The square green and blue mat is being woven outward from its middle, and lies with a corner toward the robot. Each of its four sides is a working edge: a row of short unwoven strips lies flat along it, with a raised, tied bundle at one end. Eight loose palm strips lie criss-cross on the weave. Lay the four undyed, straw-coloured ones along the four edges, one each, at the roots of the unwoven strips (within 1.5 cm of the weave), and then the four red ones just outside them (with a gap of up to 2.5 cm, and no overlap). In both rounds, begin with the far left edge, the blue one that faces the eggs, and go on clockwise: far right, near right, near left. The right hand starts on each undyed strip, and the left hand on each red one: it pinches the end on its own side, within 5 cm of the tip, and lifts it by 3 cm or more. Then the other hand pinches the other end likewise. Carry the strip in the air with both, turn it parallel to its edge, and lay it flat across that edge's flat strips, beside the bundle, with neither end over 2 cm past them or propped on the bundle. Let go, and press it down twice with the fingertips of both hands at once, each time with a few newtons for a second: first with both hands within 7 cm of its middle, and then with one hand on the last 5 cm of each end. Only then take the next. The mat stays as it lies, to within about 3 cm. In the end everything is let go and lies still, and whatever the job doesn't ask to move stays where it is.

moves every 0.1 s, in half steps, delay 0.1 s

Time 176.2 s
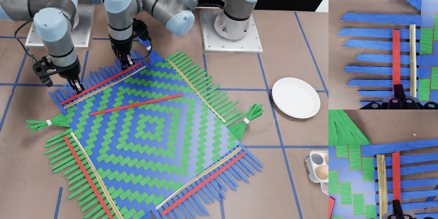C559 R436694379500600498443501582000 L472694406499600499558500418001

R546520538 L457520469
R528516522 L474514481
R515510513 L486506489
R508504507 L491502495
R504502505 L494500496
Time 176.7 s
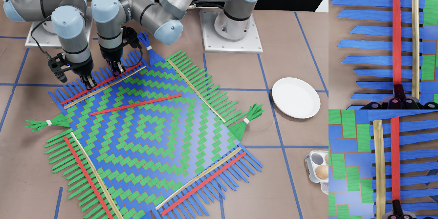C559 R443697384500600499443501582000 L466697401500600500558500418001

R502502504 L497498497
L497498499
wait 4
R503502501502500499500 L503504503499498498500
R503506503 L507506506
R503504503 L507506506
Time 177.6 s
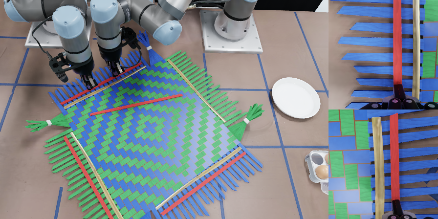C559 R443697385500600499443501582000 L465697401500600500558500418001

R503504503 L506506504
L503504503
L503504501
hold
hold
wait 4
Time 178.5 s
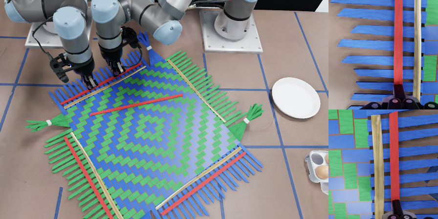C559 R443698386500600500443500582000 L466698402500600500558500419001

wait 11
R501494497 L499496498
R502490495497500499500 L498490496
R503482492 L496484495499500503500
R503476488493500499500 L495476494
R502472486493500499500 L492470493496500506500
R502470486491500500500 L492466493496500506500
R486476480493500499500 L509472505
R472482473497500499500 L525478517
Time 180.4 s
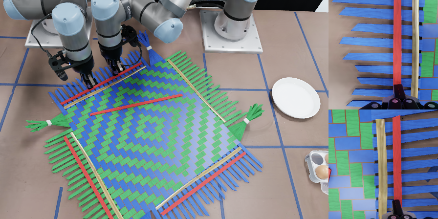C559 R444695384500600497443503582000 L465695401499600499558500419001

R441490457 L559490541500500500500
R415498444504500500500 L586498562
R400508436 L600506573501500497500
R393516435507500501500 L608514578
R411522444507500501500 L589518565503500497500
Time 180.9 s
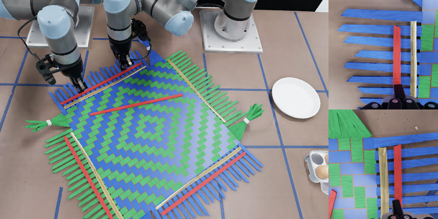C559 R435694378500600497443503582000 L474694408499600499558500419001

R430524457 L570522552
R454520471 L545518532
R472514482 L526512519
R484508490 L513506509
R490502493 L506500504
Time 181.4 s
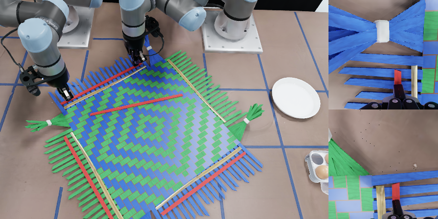C559 R425697372500600500443500582000 L484697415500600500558500419001

R494500496
R497500497
hold
hold
hold
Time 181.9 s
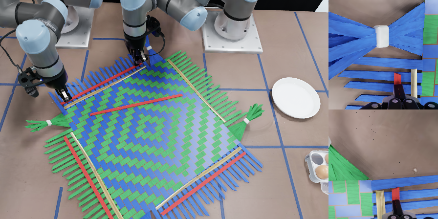C559 R424697371500600500443500582000 L485697415500600500558500419001

hold
hold
R501502502 L500504500
R501506502 L499506498
R501506502 L499506498
R502506504 L499506498
R502504504 L500504500
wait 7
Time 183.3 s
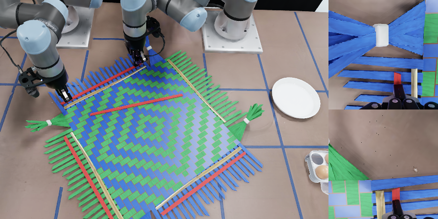C559 R424698371500600500443500582000 L485698415500600500558500419001

hold
hold
hold
hold
hold
hold
L500502500
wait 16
R498494496 L497496499
R498490495 L497492497
R498482492496500500500 L494484496499500503500
R497476488494500501500 L493478494497500503500
R497470484491500500500 L491472491495500504500
R497470484489500501500 L490468492494500507500
R506460484493502499527 L505458482495502504527
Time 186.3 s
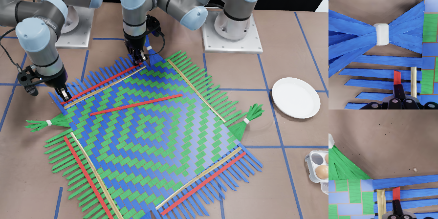C559 R424696371500600498443501582000 L484696415499600499558500419001

R515450484497506497527 L519450474497506503527
R541446479502514495527 L555448446498514501527
R564446471505522491526 L588448422502522499527
R583456466508528488512 L617458400501530497514
R597466462509534487500 L638470384503534497500
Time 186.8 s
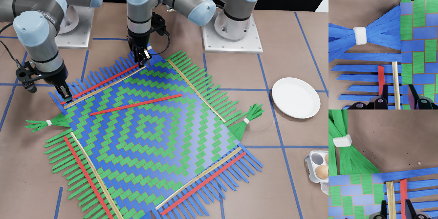C559 R428689368502600498447503585027 L489689409498600498554499416028

R605482461510536484500 L650484376503536497500
R610496461510538484500 L657498371503538497500
R608514462510536484500 L652516375503536497500
R604528463511534486500 L646530382503536497500
R581540470508528490500 L614540408502528499500
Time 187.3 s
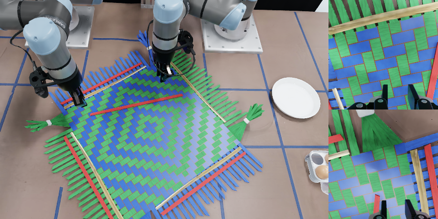C559 R443687363509600502463501593027 L511687391500600499538500407028

R560546477507520490500 L586548432502520499500
R538536483504514494500 L553538458500512500500
R521524488501508497500 L530526475500506500500
R512512492 L516514486
R506506493 L507508492
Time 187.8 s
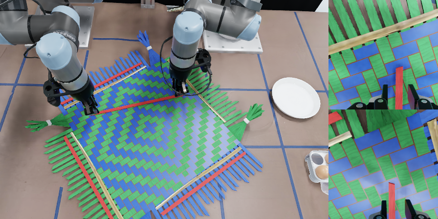C559 R452693360514599505473499596027 L523693381500600500528500404028

R502502495 L503504497
R502500495
R500498496
hold
hold
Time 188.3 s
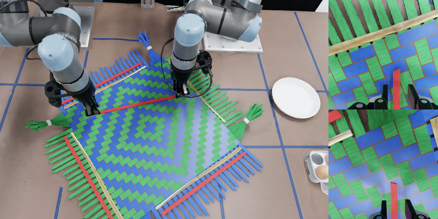C559 R453694360514599504474499597027 L524694380500600500528500404028

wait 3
R500508500 L498508501
R501518502 L496518502500502500500
R501526502 L497524499
R501532502 L498530501
R502526504 L498524501
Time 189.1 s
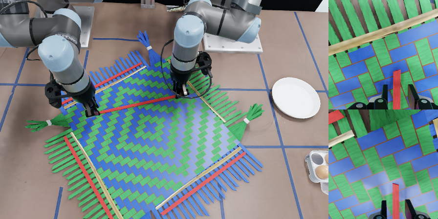C559 R453695359514599504474500597027 L524695380500600500527500404028

R501518502 L498516501
R502512504 L498510501
R501508502 L498504501
R500506504
R499504503
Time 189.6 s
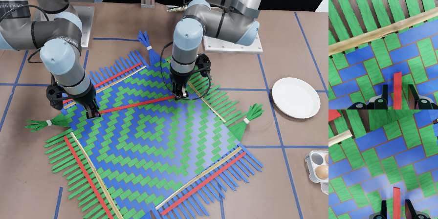C559 R453697359514599504474500597027 L524698380500600500527500404028

R499504503
hold
hold
hold
hold
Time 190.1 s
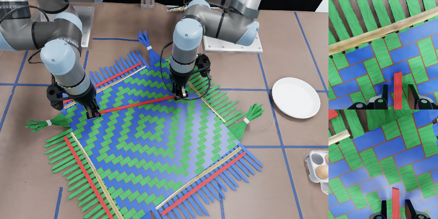C559 R453698360514599504474500597027 L524698380500600500527500404028

hold
L502500499500500500473
L502500499500500500473
L502500499500500500473
hold
L502490499500500500486
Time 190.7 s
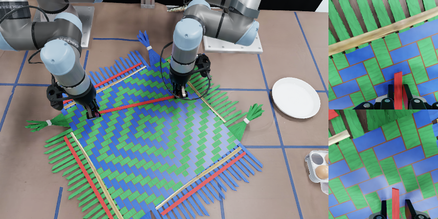C559 R453698360514599504474500597027 L524698380500600500527500404012

L502478499500500500492
L500462500500500500492
L500448500500500500492
L499446498
L499448498
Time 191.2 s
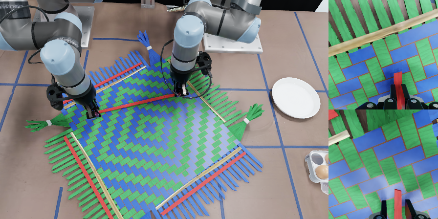C559 R452698360514599504474500597027 L524694381500600500527500404009

L499462498
L499474498
L499484498
L499490498
L499494498
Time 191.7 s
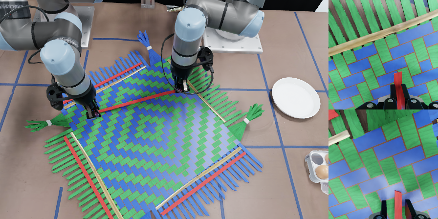C559 R452698360514599504474500597027 L524689381500600500527500404009

hold
hold
hold
hold
hold
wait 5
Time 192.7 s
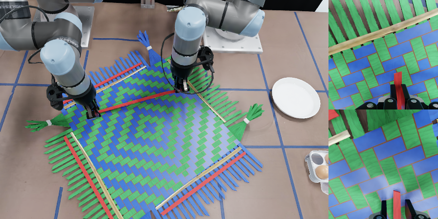C559 R452698360514599504474500597027 L524688380500600500527500404009

hold
R500500500500500500473
R500500500500500500473
R500500500500500500473
hold
R500494500499500503487
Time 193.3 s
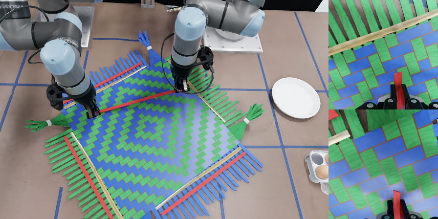C559 R452698360514599504474500597011 L524689380500600500527500404009

R498488501500500504492
R497474499498500510492
R496462500496500515492
R495452498495500518492
R497446497494500520492
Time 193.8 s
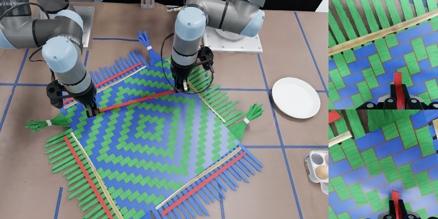C559 R452695360510599503474499597008 L524689380500600500527500404009

R497452499493500519492
R497458499494500516492
R499470498497500512492
R499482498497500508492
R499490498
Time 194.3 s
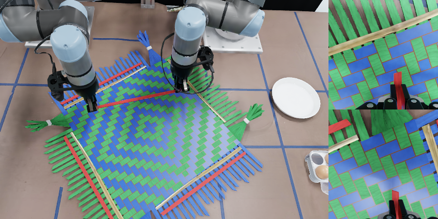C559 R452689360502600501474500597008 L524689380500600500527500404009

R499494498
hold
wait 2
R506500508500504500492 L509500496500504500492
R511500519500508500492 L519500493500510500492
R527500540500520500492 L540500486500522500492
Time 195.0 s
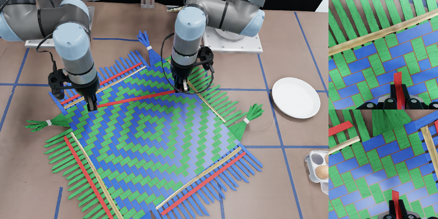C559 R452687360500600500474500597008 L524689380500600500526500404009

R544502561502530499492 L560502481500532500492
R567502588502544499492 L582502473500544500492
R586502610500556500492 L601500467500556500492
R604502626500564500492 L610500461500564500492
R616502638500570500492 L612500457500568500492
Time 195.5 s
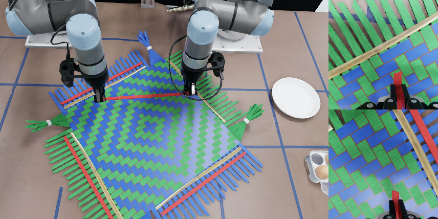C559 R459687369500600500492500600008 L534689377500600500508500400009

R626502640499570498492 L608500457500570500492
R633502641499572498492 L602500458500570500492
R638500639499570498492 L594500459501570502492
R643500635499570498492 L586500463501570502492
R648502630499568498492 L578502464501570502492
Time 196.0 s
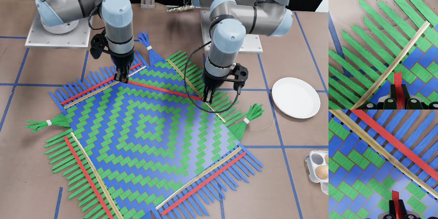C559 R478688390499600500529500596008 L550688370501600500472500404009

R651504624499568498492 L573504467501568502492
R656508620499566498492 L565508470501568502492
R658512615499566498492 L560512473500566500492
R657518608499564498492 L554518478500564500492
R657526602499562498492 L548524480500562500492
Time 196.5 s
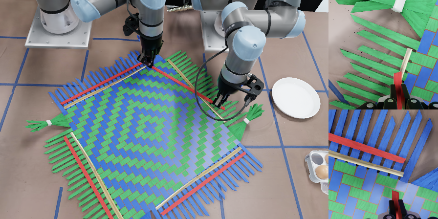C559 R500688409500600500560500580008 L561689365500600500440500420009

R641534587499554498492 L540530486500554500492
R626542574500548500492 L533536491501548502492
R593544554502534499492 L524538495501534502492
R566544538502524499492 L515540500501524502492
R539534522502514499492 L509530500500514500492
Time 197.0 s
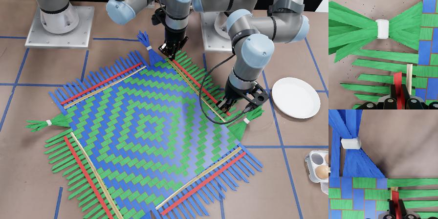C559 R520693421500600500579500561008 L567693363500600500421500439009

R521524512500508500492 L504522500500508500492
R511514506 L503512501
R506508504 L503508501
R503504501 L501504502
R501504502
